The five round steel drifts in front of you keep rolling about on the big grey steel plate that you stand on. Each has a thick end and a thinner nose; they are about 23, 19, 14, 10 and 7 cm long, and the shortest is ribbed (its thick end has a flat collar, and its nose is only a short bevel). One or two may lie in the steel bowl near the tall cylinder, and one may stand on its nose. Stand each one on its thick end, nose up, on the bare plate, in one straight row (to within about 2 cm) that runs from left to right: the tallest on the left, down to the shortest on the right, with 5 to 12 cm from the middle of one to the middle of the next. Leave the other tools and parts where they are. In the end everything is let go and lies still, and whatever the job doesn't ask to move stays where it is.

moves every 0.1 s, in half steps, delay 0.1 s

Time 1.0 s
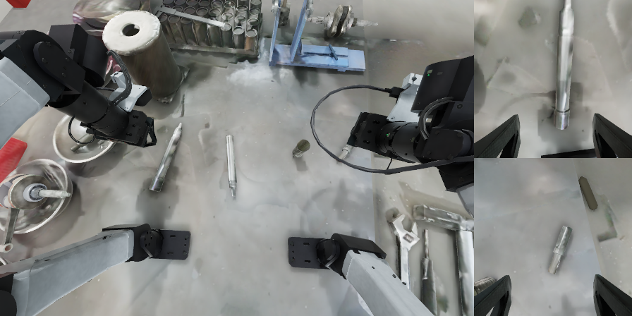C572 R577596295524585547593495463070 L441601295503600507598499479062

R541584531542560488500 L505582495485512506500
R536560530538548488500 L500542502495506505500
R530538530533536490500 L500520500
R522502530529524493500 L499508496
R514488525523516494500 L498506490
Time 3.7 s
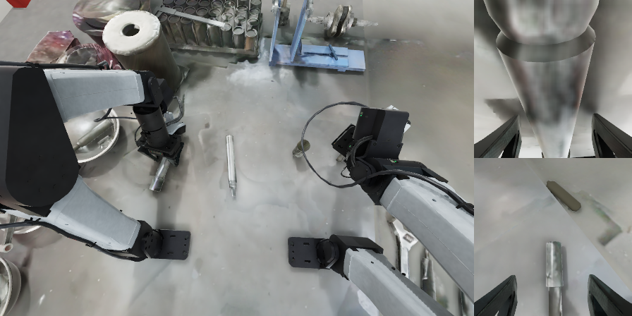C572 R584616299548570552573500432061 L445633290492593464596498474056

L499504504500496502489
L499502504
L501502504
L501502504
L501502504500498502460
L501502504500498502460
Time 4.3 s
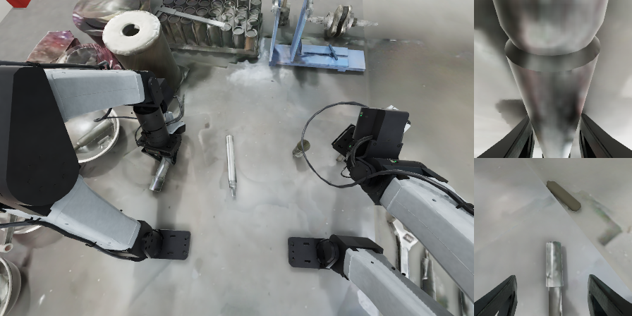C572 R584616299548570552573500432061 L445633291492593464597499475034

L501502504502500501472
L501502504500500500472
L501502504502500500472
L501486504
L501470504
L501440506507498494490
L501410506512496491490
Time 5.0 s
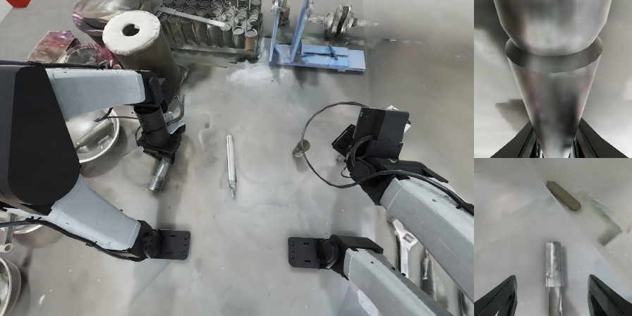C572 R584616299548570552573500432061 L445633291491593465597499475029

L503388512525490475490
L503370514538486462490
L503366520549486455490
L509370527554492452490
L516380533560498452490
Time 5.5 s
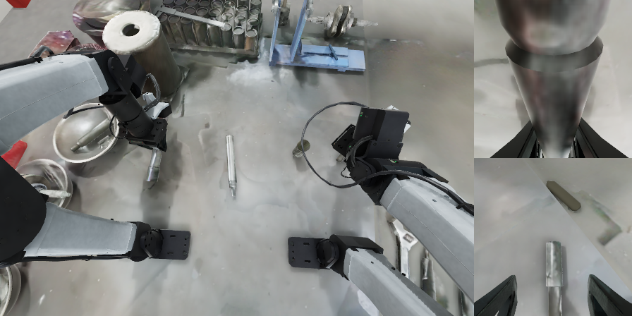C572 R584616299548570552573500432061 L444618297507599486598490483029

L520384540566502451490
L519388545575506455490
L518390549584510457490
L518396549589514462490
L519396553595518466490
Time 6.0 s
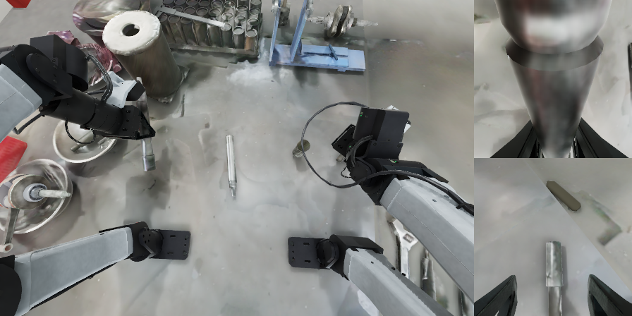C572 R584616299548570552573500432061 L443603301529594519595474483029

L517398560602522473490
L515394562608524480490
L511396561614528486490
L507392562618530494490
L507396560617532500490
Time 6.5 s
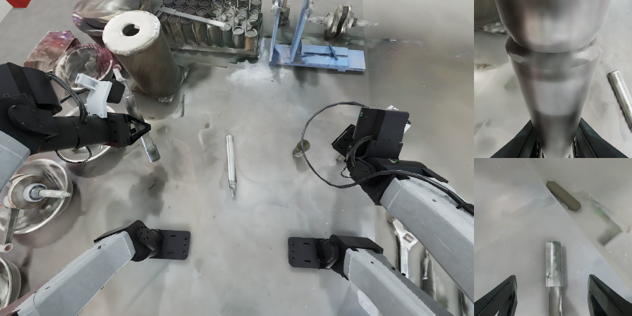C572 R584616299548570552573500432061 L442599304541575552591471470029

L506394558617534508490
L507394554606532511490
L508392548595530516490
L508388541580528515490
L510390533567524514490
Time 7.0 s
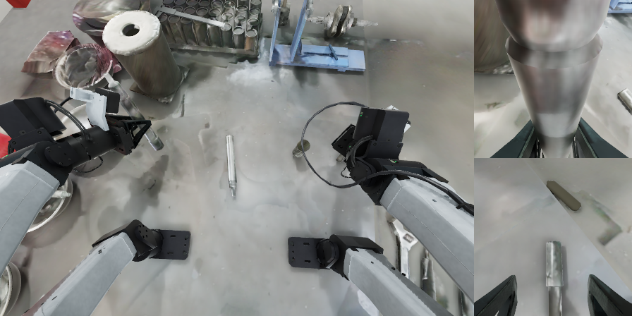C572 R584616299548571552573500432061 L441600309546553571588482457029

L511396526559522512490
L511406520552520510490
L511410518548518511490
L510414516546518509490
L512420514544516510490
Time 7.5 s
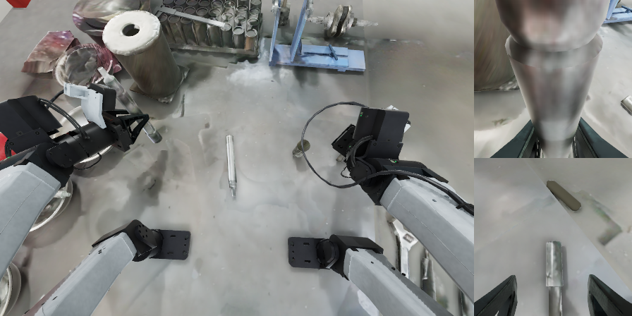C572 R584616299548571552573500432061 L441596311547546575587488453029

L509432512537514507490
L509448512528512505490
L504468509517508504490
L500482508511504501490
L498490507
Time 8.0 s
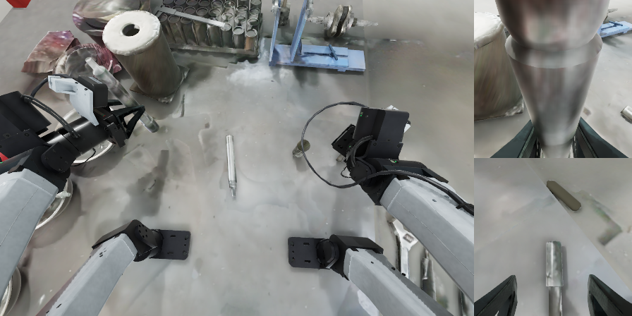C572 R584616299548571552573500432061 L442588312551536578584498446029

L495494505
L497498503
L497502503
L497502503
L497502503
L497502503
hold
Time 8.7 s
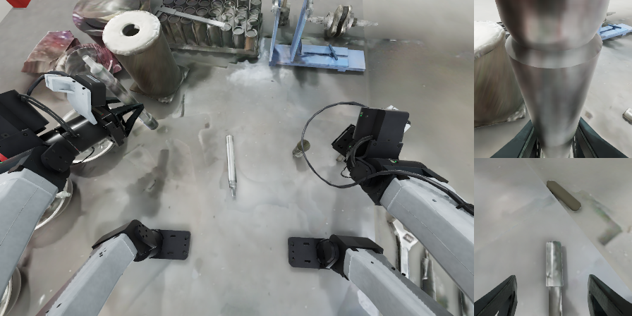C572 R584616299548571552573500432061 L442587313552534579583500445029

hold
hold
hold
hold
hold
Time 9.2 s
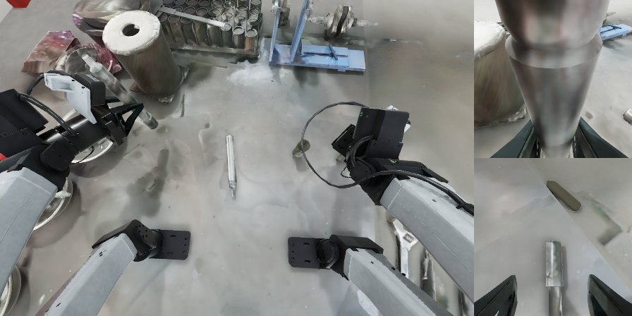C572 R584616299548571552573500432061 L442587313552534579583500445029

hold
L500522498
L499540494
L498568492
L501596487
L503604487
L504592491
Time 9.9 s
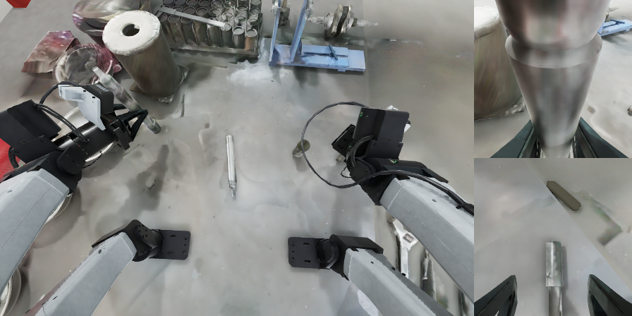C572 R584616299548571552573500432061 L442596313551535578584498446029

L501564496505500505490
L500546498508500506490
L500534498510500506490
L502534493508500506490
L504536491
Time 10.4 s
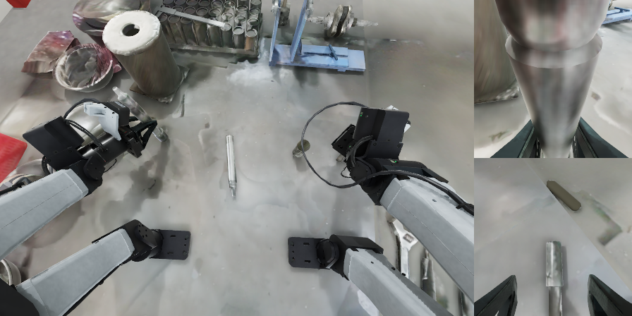C572 R584616299548571552573500432061 L442607313551535578584498446029

L505536488
L505530488
L505522488
L507518486500502502532
L507516486498502500532
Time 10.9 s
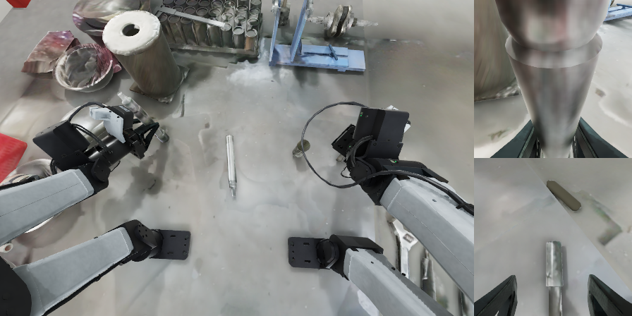C572 R584616299548571552573500432061 L441609313551534579584500446030

L508520484496502501527
L509534479487498497500
L509538477484498496500
L509538477484498494500
L506530482486498495500
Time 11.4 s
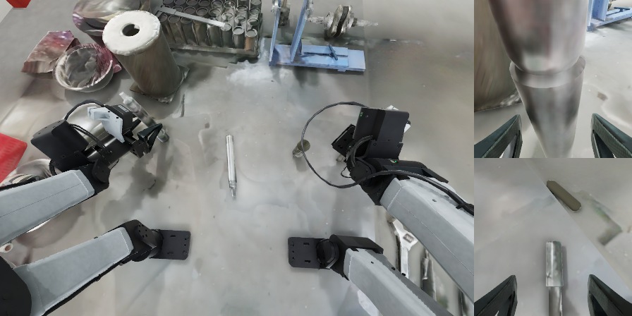C572 R584616299548571552573500432061 L442608314552531580583505444059

L494510475489496497500
L484488467491496498500
L473472447
L473464432
L503476427479506491500
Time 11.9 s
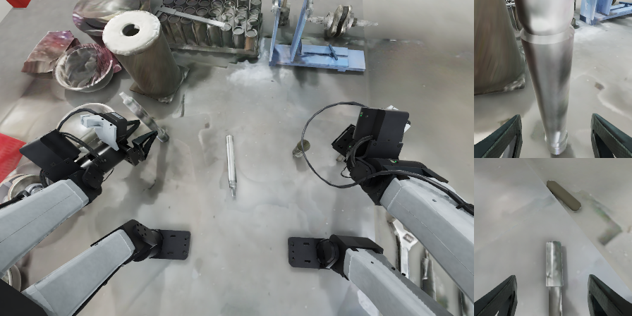C572 R584616299548571552573500432061 L437607307547534581586503449059

L537488425461508485500
L581508428438504482500
L599524432420496483500
L600536445413484490500
L582542455413470499500
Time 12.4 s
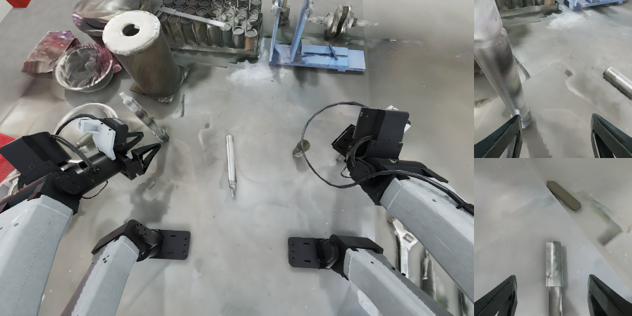C572 R584616299548571552573500432061 L447604296552550569583490446059

L562542468424456508500
L547538480434448516500
L537530493452442524500
L533522502466438529500
L536518512481436533500
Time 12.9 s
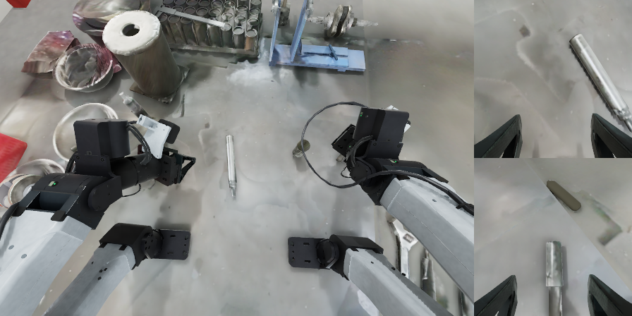C572 R584616299548571552573500432061 L467611287541579545588477459059

L540514519495432536500
L550508527519430535500
L558500533538430530500
L565488540563434515500
L571476546582438500500
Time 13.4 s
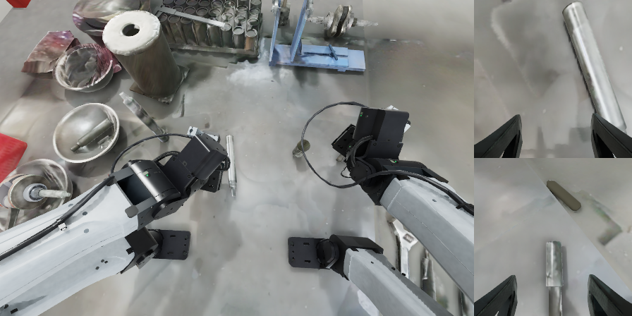C572 R584616299548571552573500432061 L482620283509588546598501478059

L559466545580450489500
L547458542571460480500
L524452539552470479500
L512458532537478485500
L504470524524484490500
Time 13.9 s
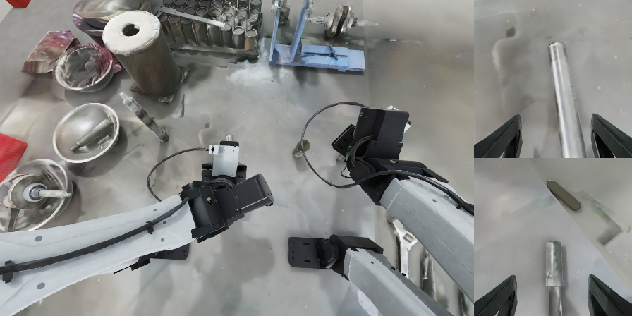C572 R584616299548571552573500432061 L492620286499568573600504497059

L500478516516488496500
L501484512512492499500
L500486510510494500500
L500486508510494500500
L503488505508496498500
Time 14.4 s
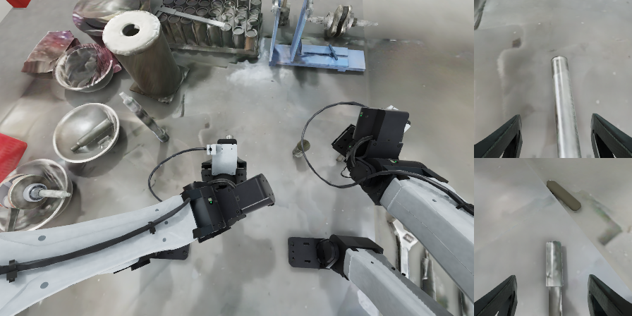C572 R584616299548571552573500432061 L492618288497564577600501502059

L503492503
hold
hold
hold
hold
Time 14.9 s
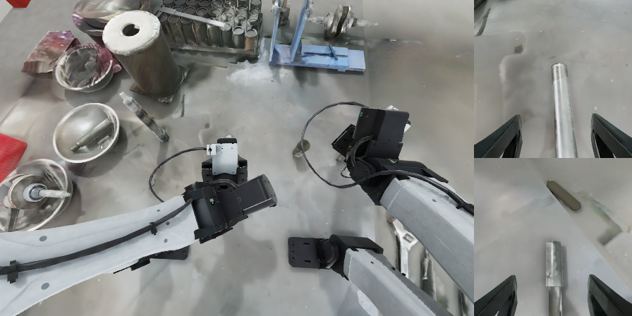C572 R584616299548571552573500432061 L492616289497561579600500504059

L507524504
L514544507498500500500
L515572513499498502500
L514586515498496500500
L509574512
L501556512
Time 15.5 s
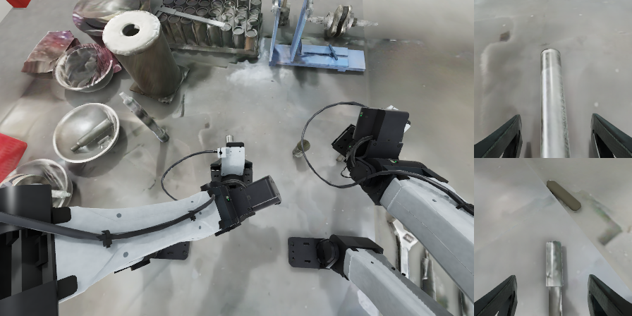C572 R584616299548571552573500432061 L496627290494562578600504504059

L498526509501498494480
L497512505501500494480
L492508500500500498488
L489510499
L489510497
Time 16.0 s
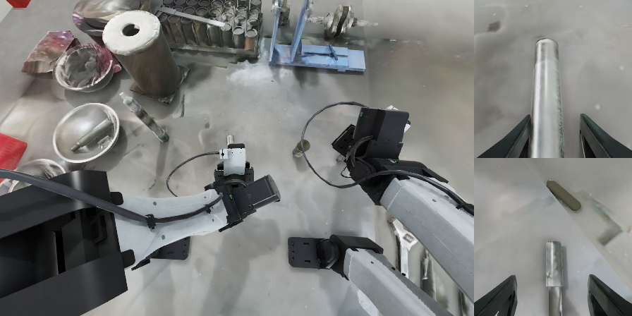C572 R584616299548571552573500432061 L497631292495561579600500506040

L489510497
L487510497497500503461
L491508498497500503461
L495506497497502503476
L497506497496502501475
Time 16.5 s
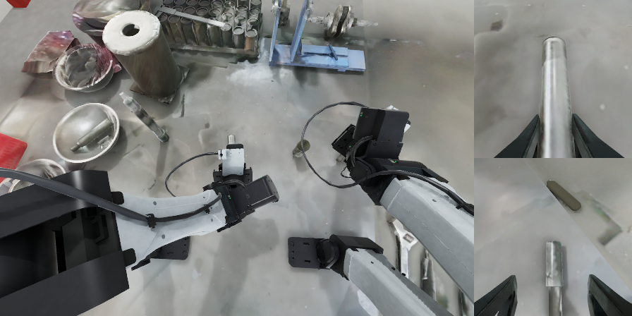C572 R584616299548571552573500432061 L496631292495561579600500506026

L497506497496502501475
L497490497
L498472499
L496444499492508508490
L496418501489516515490
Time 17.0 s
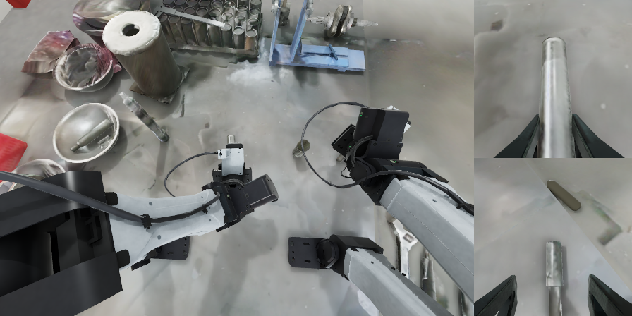C572 R584616299548571552573500432061 L495631291495563578600502505026

L497402511484530527490
L499392523482540535490
L493396531479550542490
L484406529477556549490
L478416526474562552490
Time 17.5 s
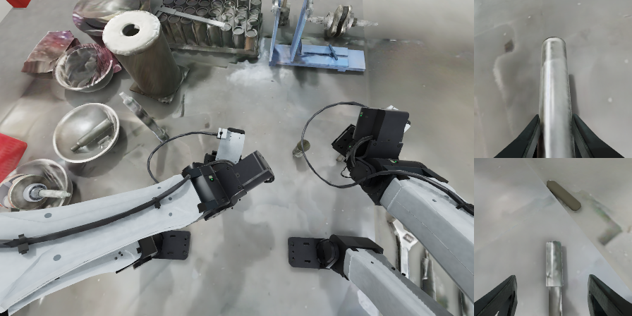C572 R584616299548571552573500432061 L491619293495575566597520485026

L476418527472564552490
L476418529471566550490
L476418529473566548490
L474422529473566548490
L472432528471566550490
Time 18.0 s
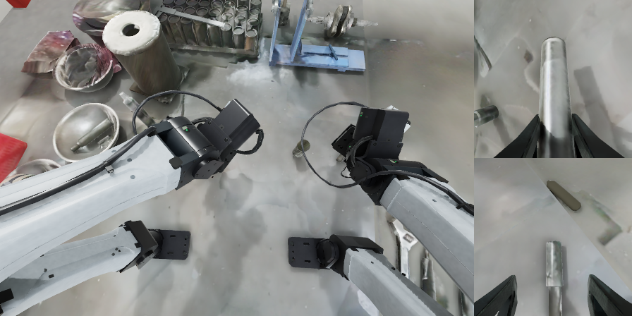C572 R584616299548571552573500432061 L483610297489587548575539447026

L467440527468566553490
L464442528468566553490
L461442526468566553490
L457442527468566553490
L455444526468566553490
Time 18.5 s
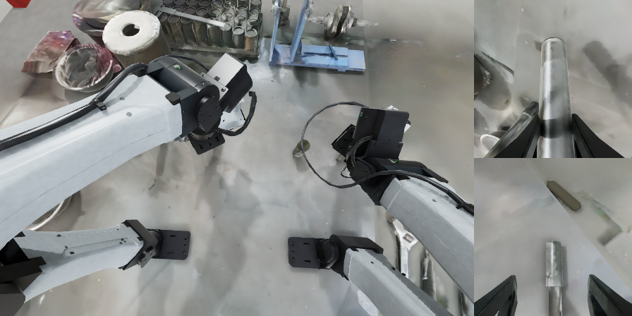C572 R584616299548571552573500432061 L476604302476592532537539415026

L450446525468566555490
L447448526469566559490
L444448524468566561490
L443452526470564561490
L443456526470562561490
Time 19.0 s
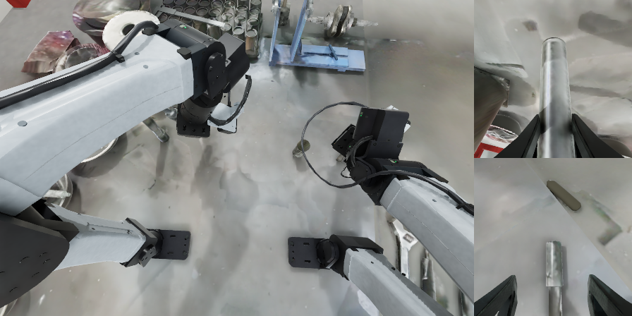C572 R584616299548571552573500432061 L469601307460589521492520402026

L449458521478552553490
L457460519482542546490
L470458513493528531490
L476458512499516523490
L482458511504510517490
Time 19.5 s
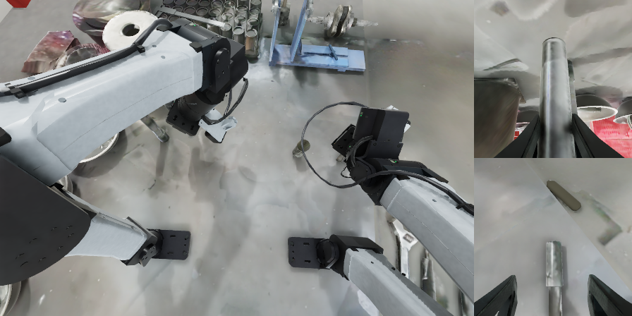C572 R584616299548571552573500432061 L464601309448583520464500407026

L484458510506506515490
L483458508507504513490
L485458508507504513490
L485464508507502513490
L488474503504502509490
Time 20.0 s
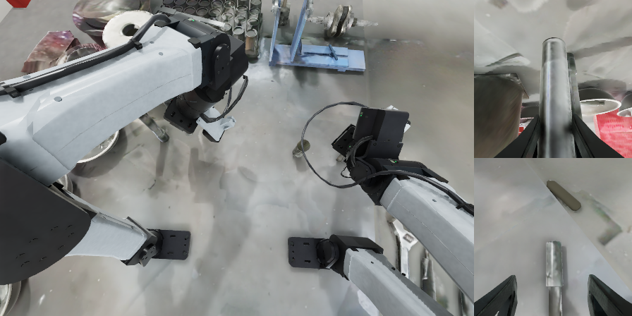C572 R584616299548571552573500432061 L463598310446581522461499408026

L492484500503500505490
L496492499
L500494500
L502496501
L502496501
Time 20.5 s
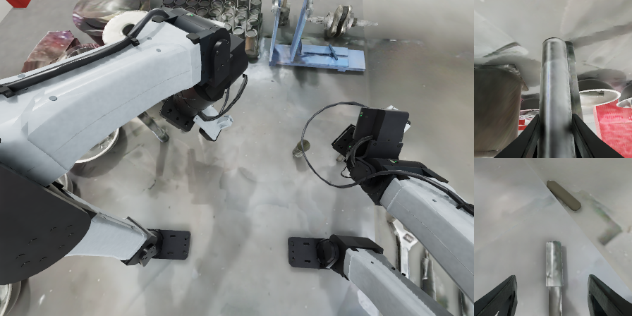C572 R584616299548571552573500432061 L461596310443579523461498408026

L502498501
hold
hold
hold
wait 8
L501522496
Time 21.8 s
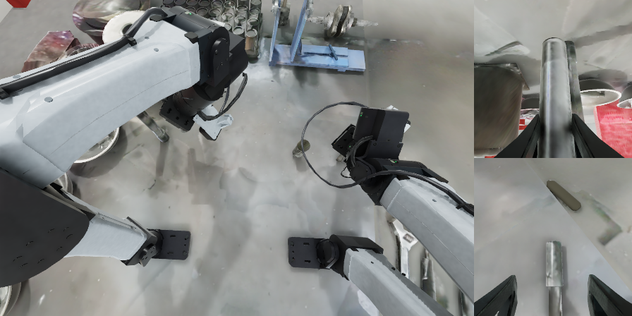C572 R584616299548571552573500432061 L461596310443579523461499408026

L500542492
L500572490
L497592488
L501588494
L502578500
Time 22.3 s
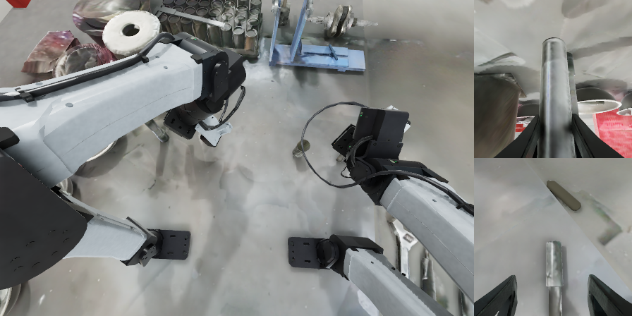C572 R584616299548571552573500432061 L460604309443579523461499408026

L505564503
L504560501
L501556498495502503490
L499558494493502504490
L498550492491502506490
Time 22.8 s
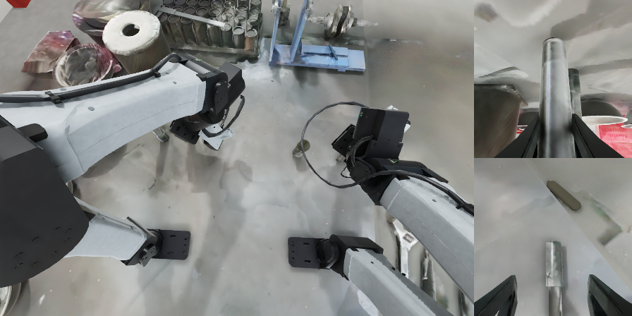C572 R584616299548571552573500432061 L461611310445579526462503408026

L498540492491502506490
L498532492491502506535
L498528490491502506535
L497528488491502504529
L501534485488500501500
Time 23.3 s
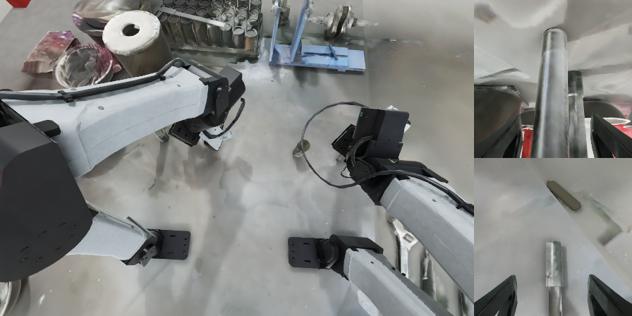C572 R584616299548571552573500432061 L460612311443578527461504408059

L502534485488500501500
L502532485488500501500
L503524487489500499500
L513492486493500498500
L522462488
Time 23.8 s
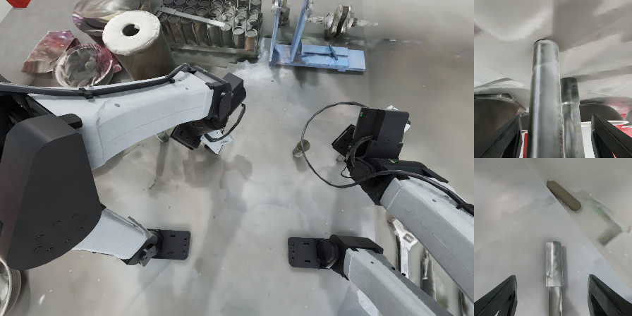C572 R584616299548571552573500432061 L460616309442577524461499408059

L543424475500496492500
L557394465501490487500
L546392427505474470500
L525400393507460455500
L476430376507448443500
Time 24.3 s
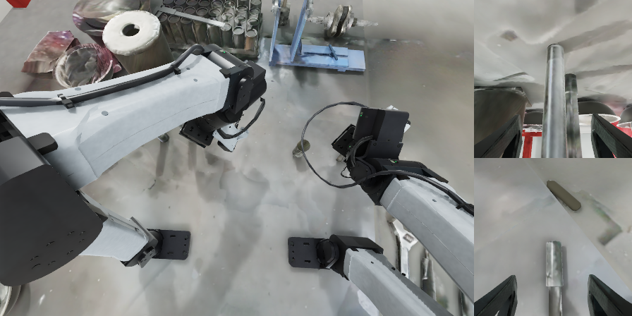C572 R584616299548571552573500432061 L471604305449582525463505407059

L446458381509444436500
L415492408507442435500
L405510439508444434500
L410518477511454437500
L418518502514466441500
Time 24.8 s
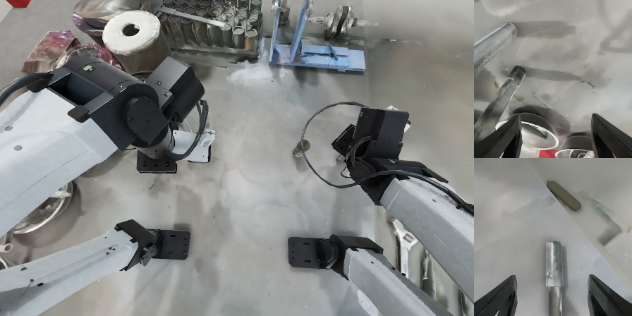C572 R584616299548571552573500432061 L455598285475595516505518402059

L427516522516478447500
L429514536517486453500
L426512549520490454500
L417512557522492455500
L406514569524492455500
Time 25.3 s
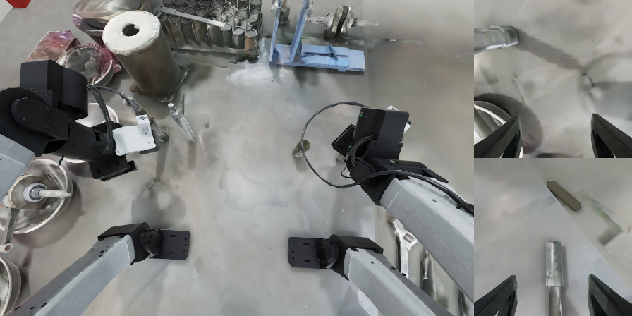C572 R584616299548571552573500432061 L433604285498599516540515410059

L396508579528492456500
L386494596533490459500
L378486606536488462500
L378484606535486465500
L379484602532484463500
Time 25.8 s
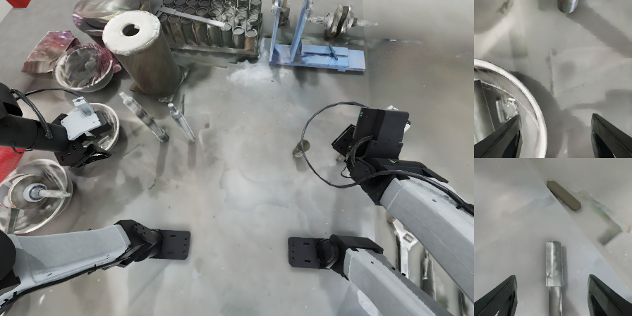C572 R584616299548571552573500432061 L408610297522595524559507420059

L387480592528482464500
L394476582525480461500
L426472557520482464500
L451470537517484467500
L488472517512490474500
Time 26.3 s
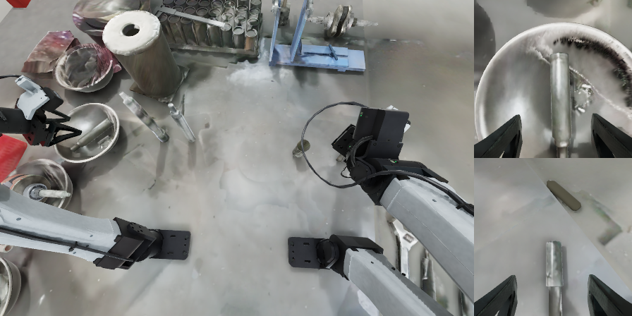C572 R584616299548571552573500432060 L383612313534586538571504430059

L504472509510496481500
L512476505509498487500
L508480506508498490500
L504482507509498494500
L502482508507498494500
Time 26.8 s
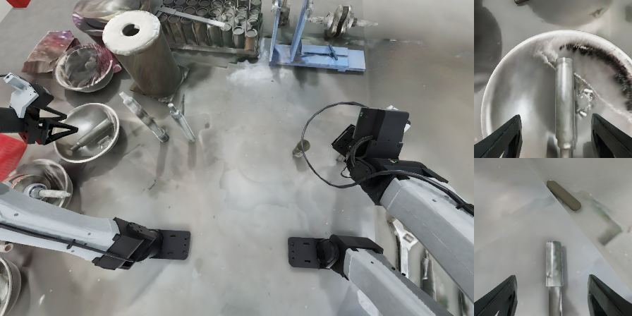C572 R584616299548571552573500432060 L382610313539583541573500431059

L499484506507498496500
L497486505
L498494500
hold
hold
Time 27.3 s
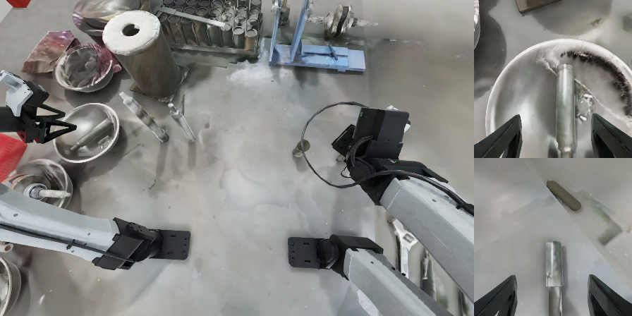C572 R584616299548571552573500432060 L382608314540580544573500432059

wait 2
L504518501
L511538501499502502500
L519572502497504503500
L524592504497506503500
L518598508498506507500
